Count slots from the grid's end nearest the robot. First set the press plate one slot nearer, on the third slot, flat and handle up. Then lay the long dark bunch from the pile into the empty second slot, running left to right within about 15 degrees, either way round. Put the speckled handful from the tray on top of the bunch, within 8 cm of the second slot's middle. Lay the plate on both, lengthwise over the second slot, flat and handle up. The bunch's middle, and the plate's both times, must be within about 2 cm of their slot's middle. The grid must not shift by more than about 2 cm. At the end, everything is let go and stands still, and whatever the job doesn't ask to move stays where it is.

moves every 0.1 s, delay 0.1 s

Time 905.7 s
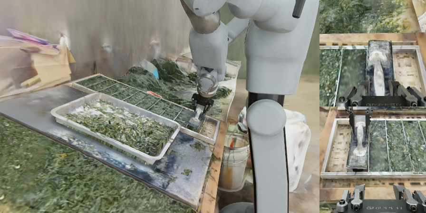C516 R554561553458574448409470531050e650450622 L546579508500572570591529471036e523469386

L500502499
L500502498
L500502498
hold
hold
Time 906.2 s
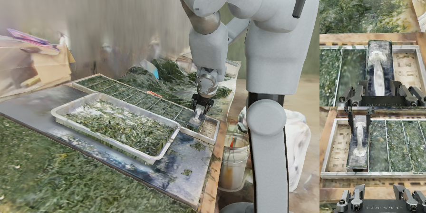C516 R554561553458574448409470531050e650450622 L546579508500571570591529471039e524469385

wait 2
L501493496
L502486493
L500474486
L497465480
L490462477
L485463476
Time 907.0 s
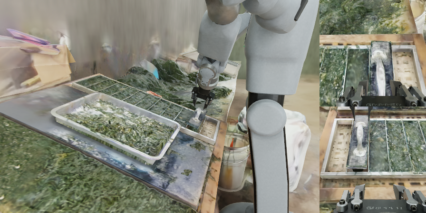C516 R554561553458574448409470531050e650450622 L545569500500572569591529470039e538467371

L483469479
L484473485
L489481490
L491486494
L495493497
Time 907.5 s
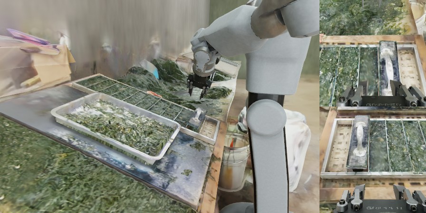C516 R554561553458574448409470531050e650450622 L539556491500572570591529470039e566482354

L497497499
hold
hold
hold
hold
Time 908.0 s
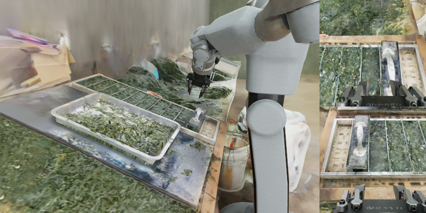C516 R554561553458574448409470531050e650450622 L538555490500572570591529471039e568485354

hold
hold
hold
hold
hold
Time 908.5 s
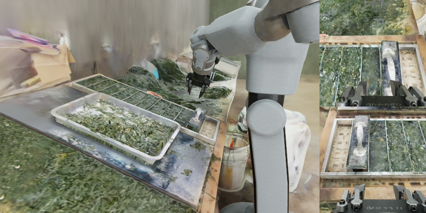C516 R554561553458574448409470531050e650450622 L538555490500572570591529471039e568485354

hold
hold
hold
hold
hold
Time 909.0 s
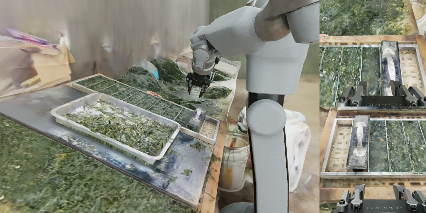C516 R554561553458574448409470531050e650450622 L538555490500572570591529471039e568485354

done
